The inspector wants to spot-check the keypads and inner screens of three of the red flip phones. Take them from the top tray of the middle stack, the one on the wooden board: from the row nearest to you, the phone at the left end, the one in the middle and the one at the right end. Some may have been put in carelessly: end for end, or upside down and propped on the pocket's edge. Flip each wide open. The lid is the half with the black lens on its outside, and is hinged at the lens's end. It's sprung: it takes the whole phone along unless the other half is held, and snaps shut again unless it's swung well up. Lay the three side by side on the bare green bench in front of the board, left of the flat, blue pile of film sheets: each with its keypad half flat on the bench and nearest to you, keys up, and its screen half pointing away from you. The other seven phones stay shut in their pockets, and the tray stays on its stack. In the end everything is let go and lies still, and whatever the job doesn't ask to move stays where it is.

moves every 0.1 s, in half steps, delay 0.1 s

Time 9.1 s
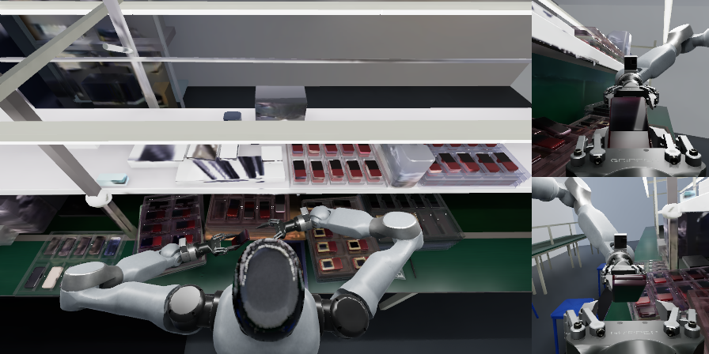C551 R488753366404517479481512597075e618686338 L472755364597493524523487404053e359692296

R492504495e490492511 L503498493e498576427
Re491492508 Le496574423
Le497574420
Le497574420
Le497574420
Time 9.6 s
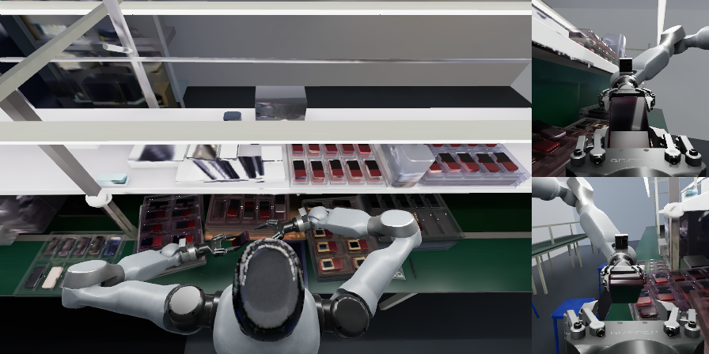C551 R487753365404517478480512597075e615685340 L472755363597492523522487403053e359692298

R476506496500498500491
R452510489500498500491
R445508486498498501494
R451506485
R460506487
R465506488 Le503490512
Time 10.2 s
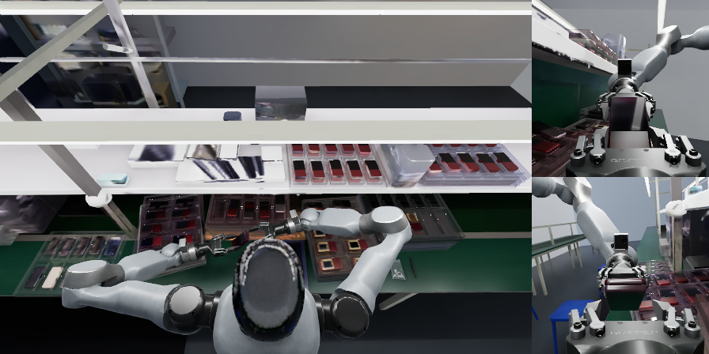C551 R475755363404517478480512597067e610687345 L473755363597492523522487403053e359692298

R481504492501498502471 Le503490512
R495502496501498502471
R500500500500500500480
R500500500500500500485
R500500500500500500485
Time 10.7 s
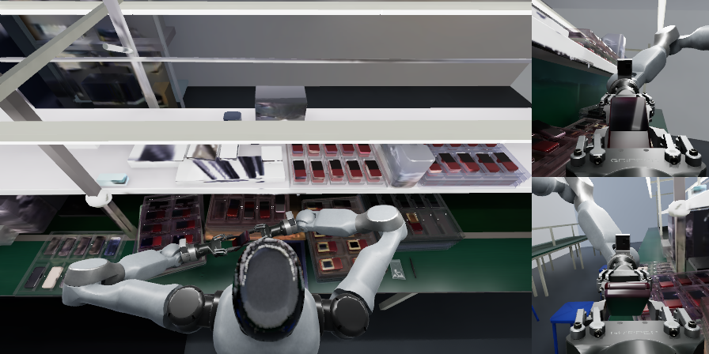C551 R473755362404516477479512597053e608687347 L473755363597492523522487403053e359691298

R500500500500500500485
R501508502502500492490 L497502502498502508490
R504516502503500482490 L492506502496504516490
R505526504504498472490e484448508 L486506504495506526490
R509536507506500466490e477440509 L482506509494506534490
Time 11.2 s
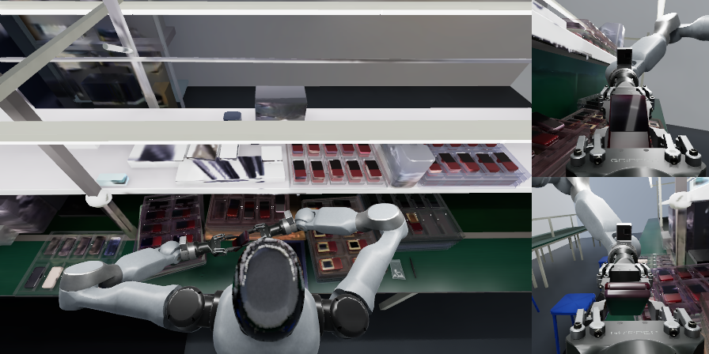C551 R472757362406527477479512597054e606682347 L472757363598505519520485403053e358691294

R513540511508500463490 L480504510496506535490
R520548509506500459490 L481504511496506535490
R523552512505500457490 L482504513497506537490
R514538512507500461490 L487502513496506535490
R512532512508500463490 L488500512497506534490
